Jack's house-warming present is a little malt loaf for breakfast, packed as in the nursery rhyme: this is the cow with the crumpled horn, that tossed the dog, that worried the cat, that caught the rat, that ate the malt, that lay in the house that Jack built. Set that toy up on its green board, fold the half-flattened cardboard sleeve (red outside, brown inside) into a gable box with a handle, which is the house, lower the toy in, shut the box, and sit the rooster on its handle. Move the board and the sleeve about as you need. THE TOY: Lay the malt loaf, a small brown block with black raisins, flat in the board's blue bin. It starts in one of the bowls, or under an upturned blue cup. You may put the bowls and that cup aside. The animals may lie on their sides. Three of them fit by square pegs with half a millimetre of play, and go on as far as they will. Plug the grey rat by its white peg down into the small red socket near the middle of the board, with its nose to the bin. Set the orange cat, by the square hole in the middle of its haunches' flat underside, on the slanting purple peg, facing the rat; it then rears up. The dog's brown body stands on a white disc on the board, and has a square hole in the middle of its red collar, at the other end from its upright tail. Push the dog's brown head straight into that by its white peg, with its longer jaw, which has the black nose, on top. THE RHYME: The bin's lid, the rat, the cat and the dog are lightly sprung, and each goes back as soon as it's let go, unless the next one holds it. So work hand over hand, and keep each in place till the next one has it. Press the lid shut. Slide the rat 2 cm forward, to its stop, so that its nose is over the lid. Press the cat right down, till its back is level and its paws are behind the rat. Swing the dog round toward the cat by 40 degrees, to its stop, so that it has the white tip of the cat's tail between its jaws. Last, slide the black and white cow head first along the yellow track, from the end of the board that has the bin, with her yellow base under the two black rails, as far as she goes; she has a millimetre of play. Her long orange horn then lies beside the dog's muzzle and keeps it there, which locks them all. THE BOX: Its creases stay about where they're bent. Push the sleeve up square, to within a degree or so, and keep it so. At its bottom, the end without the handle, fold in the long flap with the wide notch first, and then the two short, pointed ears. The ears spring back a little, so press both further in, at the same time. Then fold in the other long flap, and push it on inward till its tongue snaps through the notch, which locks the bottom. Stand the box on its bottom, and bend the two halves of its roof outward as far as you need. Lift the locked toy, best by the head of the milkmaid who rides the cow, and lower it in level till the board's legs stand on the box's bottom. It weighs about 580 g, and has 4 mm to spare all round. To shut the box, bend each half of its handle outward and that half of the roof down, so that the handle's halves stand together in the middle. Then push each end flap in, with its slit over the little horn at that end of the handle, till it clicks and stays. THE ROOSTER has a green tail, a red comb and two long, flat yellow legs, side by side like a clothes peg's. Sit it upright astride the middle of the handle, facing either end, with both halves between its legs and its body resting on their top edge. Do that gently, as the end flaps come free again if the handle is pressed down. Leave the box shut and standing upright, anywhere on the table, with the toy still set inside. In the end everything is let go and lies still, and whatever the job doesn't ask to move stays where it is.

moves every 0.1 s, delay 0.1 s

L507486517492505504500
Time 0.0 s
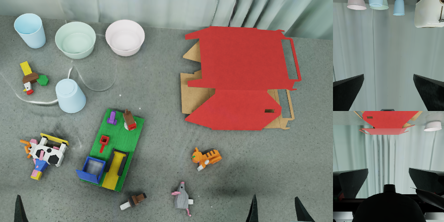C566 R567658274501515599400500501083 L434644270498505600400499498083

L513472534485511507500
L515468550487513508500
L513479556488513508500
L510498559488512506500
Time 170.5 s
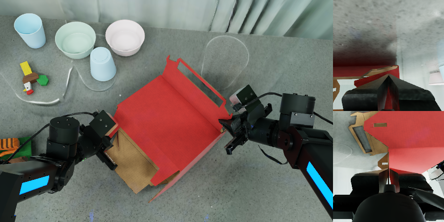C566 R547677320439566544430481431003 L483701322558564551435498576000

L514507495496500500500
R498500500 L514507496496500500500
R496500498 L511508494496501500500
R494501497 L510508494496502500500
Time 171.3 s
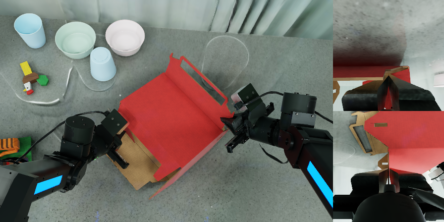C566 R548677321441566546428483432003 L488702324556565551433499574000

R495500497 L512504497498502499500
R495499498 L508504496498502499500
R497499498 L506503496498502499500
L505503496
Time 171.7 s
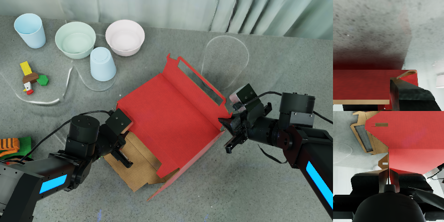C566 R547677321439565545430481431003 L490703324556565551433499574000

L505503496
L504503496
L504503496
L503502497
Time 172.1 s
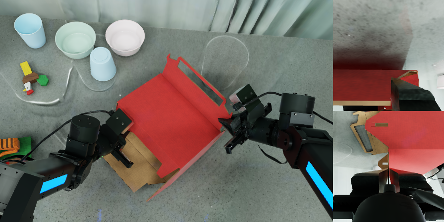C566 R547677320439565545430481431003 L490703324556566550433500575000

L502501497
L502501498
L502501498
L501500499
hold
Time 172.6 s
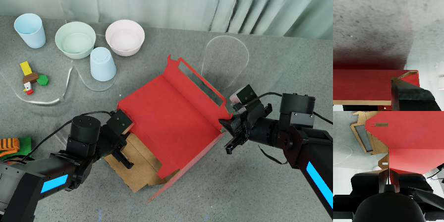C566 R547677320439566544430481432003 L491703323557566549434501575000

hold
hold
L485497488
L471494476
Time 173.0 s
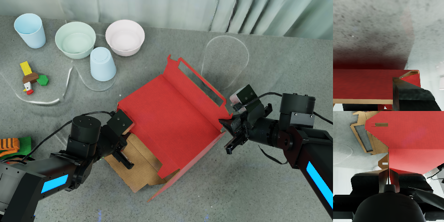C566 R546677319438565544431480431003 L491703321558566548435502576000

R502500502 L480471477500501501500
R509501506501504497499 L494452485501501503500
R511502507501504496499 L516455474498508505500
R510502506501504496499 L524473457494512508500
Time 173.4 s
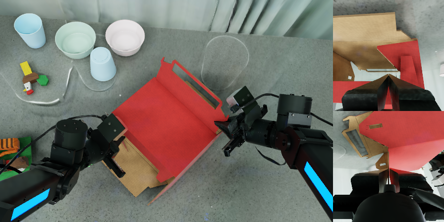C566 R545677319436564543432479430003 L491686314562564546441499580000

R506502504500502497499 L526489445493515509500
R506502504501502497499 L524494442494516510500
R504501502 L520503441494517510500
R502501501 L517508440495517510500
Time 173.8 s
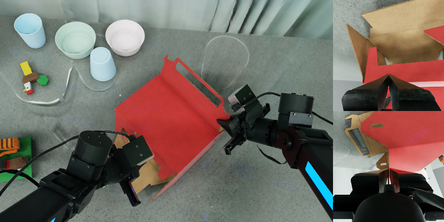C566 R546677320438565544431481430003 L506680293566570526463500593000

L510520446496515510500
L506526454497513509500
L508532478499506507500
L513536498500500505500
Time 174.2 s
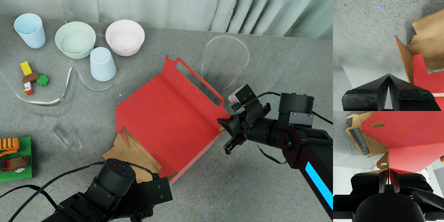C566 R546677320438565544431481431003 L514688275565576509483502599000

L499525517501497504500
L485512525501496503500
L476505529501496502500
L475508524499498503500
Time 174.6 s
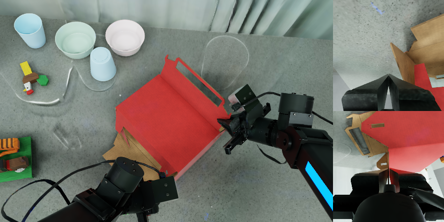C566 R546677320438565544431481431003 L513692282565575512482500598000

L480509523498498504500
L484509525498498504500
L490511524498498504500
L493512524498498503500
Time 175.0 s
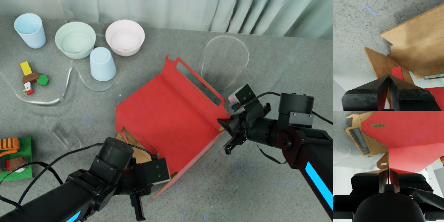C566 R546677320438565544431481431003 L511693292565575513481500598000

L498511520498498503500
L500511518497498503500
L498509511498498504500
R498501498 L494507505499498504500
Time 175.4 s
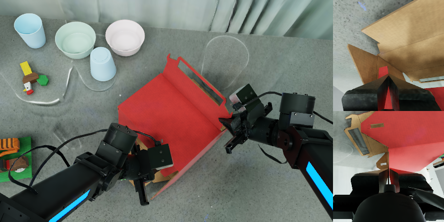C566 R548677321440566546429483431003 L513696298565576511482501598000

R497501497 L492505503499498503500
R497501497 L492505503499497503500
R497501497 L492505503500497503500
R497501497 L492505503500497503500
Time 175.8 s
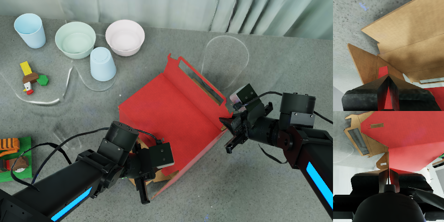C566 R548677321440566546429483431003 L513696298564576510482502598000

R497500498 L492505503500497503500
R498500498 L494504501
L497503499
L498502498
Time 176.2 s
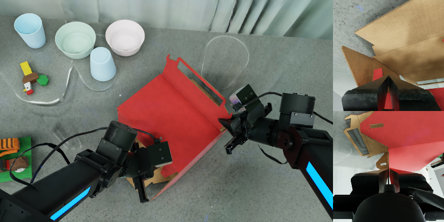C566 R547677320439565545430482431003 L512697299562577512480500598000

L499501498
hold
hold
hold
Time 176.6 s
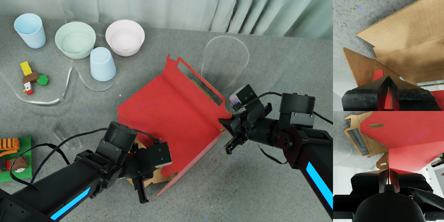C566 R547677320439565544430482431003 L511697299562578512480501598000

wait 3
L489497489
L479495478
L488496468503493495500
L503498462505486489500
L516501459507481486500
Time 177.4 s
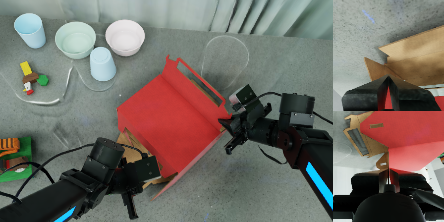C566 R547677320439565544430482431003 L505698288562577515474502597000

L520499463508478485500
L515494484507484488500
L509490502504491492500
L502493509503496497500
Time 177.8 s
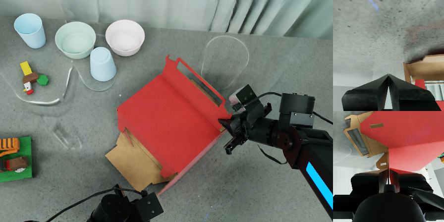C566 R547677320439565544430482431003 L510698275567566533456501590000

L500497503
L500498502
L500498502
L501498502
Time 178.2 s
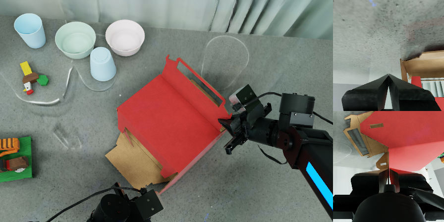C566 R547677320439565544430482431003 L510698275567566534455501589000

hold
hold
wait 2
L490496495498495497500
L479492489496490494500
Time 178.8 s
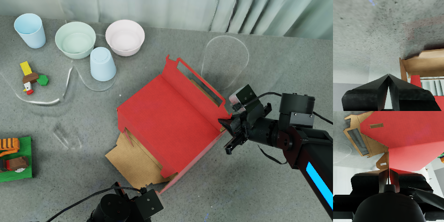C566 R547677320439565544430482431003 L509698274567565535453501589000

L481492498492479487500
L489493510490472482500
L493494517489467480500
L493495516488466480500
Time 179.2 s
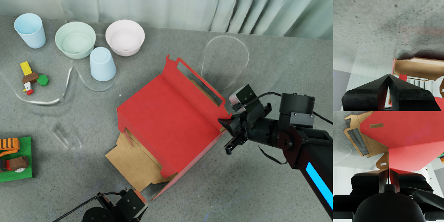C566 R547677320439565544430482431003 L503696274567559546434517574000

L493495516488466479500
L492496516487466479500
L491496516487466479500
L490497515487466480500
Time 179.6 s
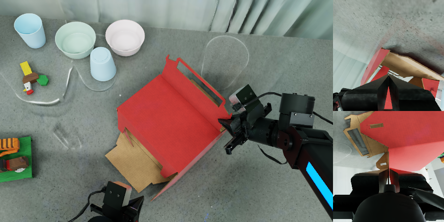C566 R547677320439565544430482431003 L500695279557552564418544538000

L489499515487465480500
L488501514487465481500
L486503522487467482500
L485503530488469483500
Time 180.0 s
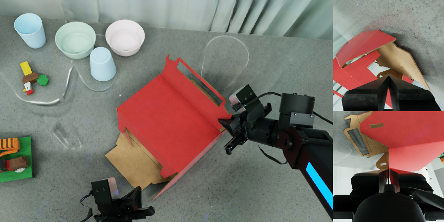C566 R547677320439565544430482431003 L497695285541549577425566497000

L486504538492480490500
L487507540495490496500
L490511539497497500500
L495512536
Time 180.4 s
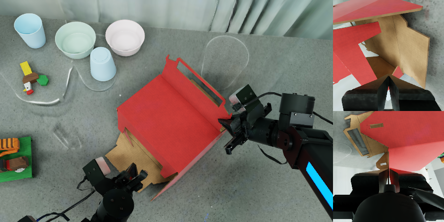C566 R547677320439565544430482431003 L493695301529550582439575475000

L500515528498502503500
L503517521498502503500
L504518515498501503500
L503516513
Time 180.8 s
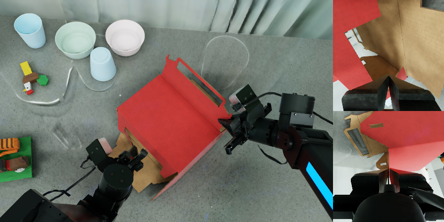C566 R547677320439565544430482431003 L494699311529551581439575475000

L502514511
L502513510
L500510505
L498508501
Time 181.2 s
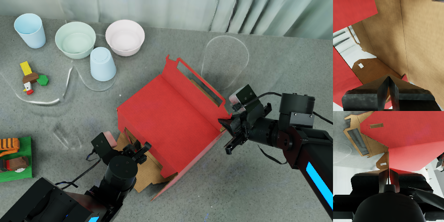C566 R547677320439565544430482431003 L496702315529551581439575475000

L497506499
L498505499
L498505498
L498505498
L498504499
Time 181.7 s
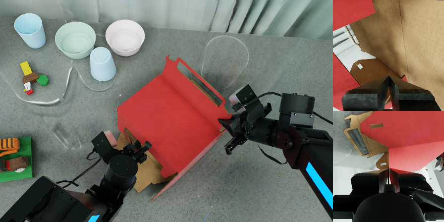C566 R547677320439565544430482431003 L496703316529552581438574475000

L499503499
L499502500
hold
hold
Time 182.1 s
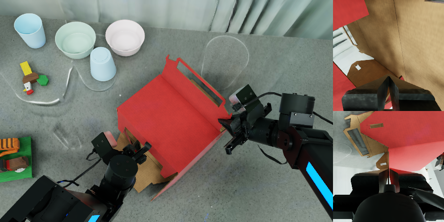C566 R547677320439565544430482431003 L495704315528553580437573474000

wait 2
L498502501
L496503502
L496503502
L497501502
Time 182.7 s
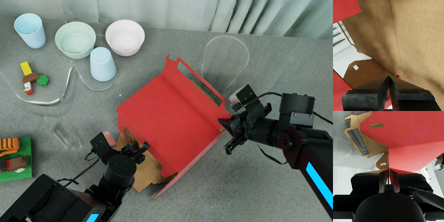C566 R547677320439565544430482431003 L494705316528553580437573473000

L497501502
L496500501
L496500499
L495499497
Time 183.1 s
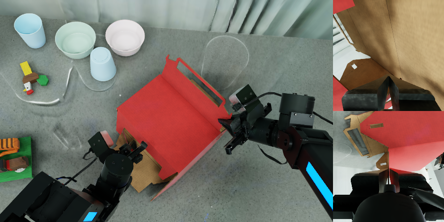C566 R547677320439565544430482431003 L492706316528553580437573474000

L494498496
L494498497
L495496498
L495495498
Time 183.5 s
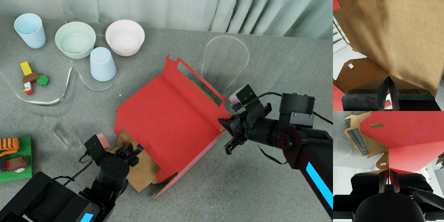C566 R547677320439565544430482431003 L490707314528554580437572473000

L495495499
L494494500
L494495499
L494495499
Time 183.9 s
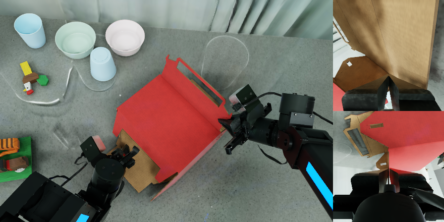C566 R547677320439565544430482431003 L487707313528554580437572473000

L494495499
L494495500
L494495500
L494495500
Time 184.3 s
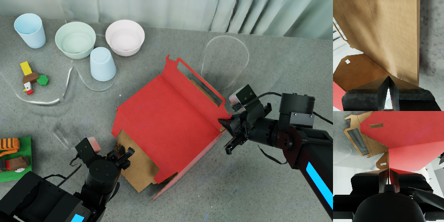C566 R547677320439565544430482431003 L485707312528554580437573473000

L493495500
L494494501
L494494502
L494495502
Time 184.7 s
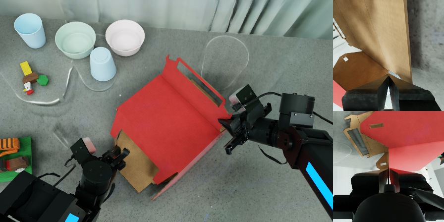C566 R547677320439565544430482431003 L482706312528554579437573473000

L493495502
L493495502
L494495502
L494494502
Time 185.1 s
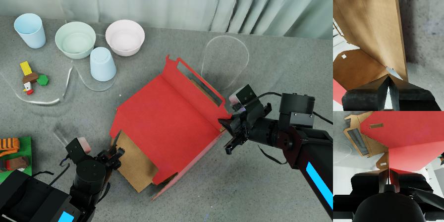C566 R547677320439565544430482431003 L479706312528554580437573473000

L494494502
L493495503
L494495503
L494495504
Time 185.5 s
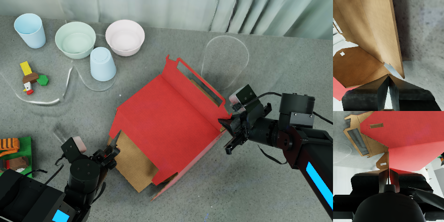C566 R547677320439565544430482431003 L476706312528554580437573473000

L494495504
L494495504
L494495504
L495495505
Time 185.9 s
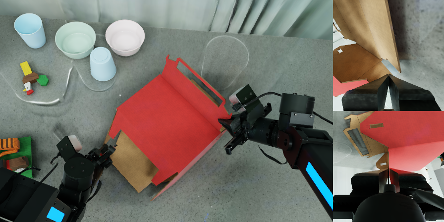C566 R547677320439565544430482431003 L474706313528554579437573473000

L494495505
L495495505
L494496505
L494496505
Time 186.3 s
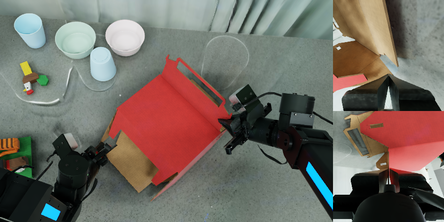C566 R547677320439565544430482431003 L471706314528553580437573473000

L497496503
L500497502
L501497501
L501497501
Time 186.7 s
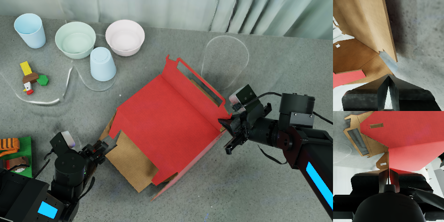C566 R547677320439565544430482431003 L470706315528553580437573473000

L501498500
L501497500
L501498500
L501498501
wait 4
L502491484500501501500
L503484468500502502500
L512479475504511512500
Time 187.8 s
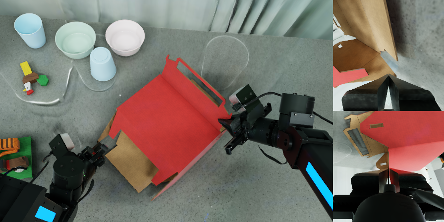C566 R547677320439565544430482431003 L471702309529553579436573475000

L520478488508519522500
L523479493509524528500
L523483492509526530500
L522483490509526530500
